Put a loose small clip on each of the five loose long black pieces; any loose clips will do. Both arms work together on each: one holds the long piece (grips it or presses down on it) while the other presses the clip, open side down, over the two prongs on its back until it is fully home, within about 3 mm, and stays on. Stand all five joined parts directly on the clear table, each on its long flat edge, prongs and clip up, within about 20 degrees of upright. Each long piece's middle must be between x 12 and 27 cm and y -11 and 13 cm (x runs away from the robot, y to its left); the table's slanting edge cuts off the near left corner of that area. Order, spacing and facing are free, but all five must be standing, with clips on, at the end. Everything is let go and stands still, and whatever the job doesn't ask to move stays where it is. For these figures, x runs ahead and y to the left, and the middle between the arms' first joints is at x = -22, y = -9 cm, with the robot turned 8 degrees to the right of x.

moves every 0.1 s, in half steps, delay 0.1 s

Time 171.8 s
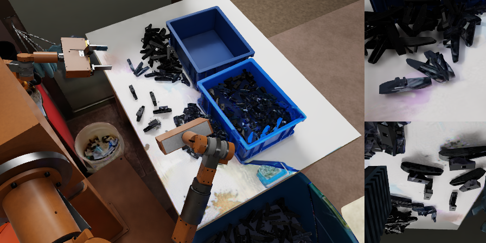C559 R494716368476578558410505456046e500710269 L427715452589533531528513405088e282687421

hold
hold
hold
hold
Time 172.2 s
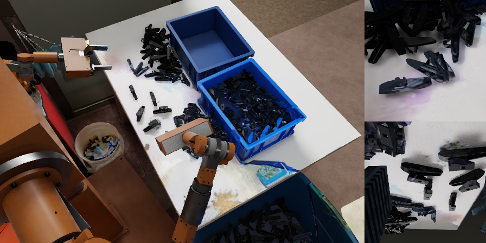C559 R494716368476578558410505456046e500710268 L427715452589533531528513405088e282687421

hold
hold
hold
hold
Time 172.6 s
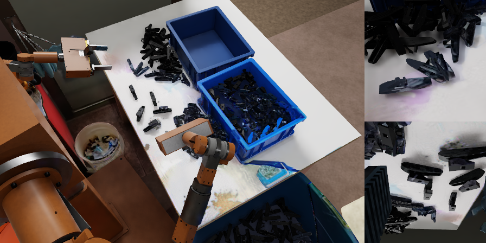C559 R494716368477578558410505456046e500710268 L427715452589533531528513405088e282687421

hold
hold
hold
hold
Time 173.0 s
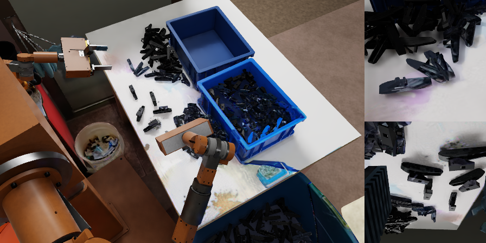C559 R494716368477578558410505456046e500710268 L427715452589533531528513405088e282687421

done
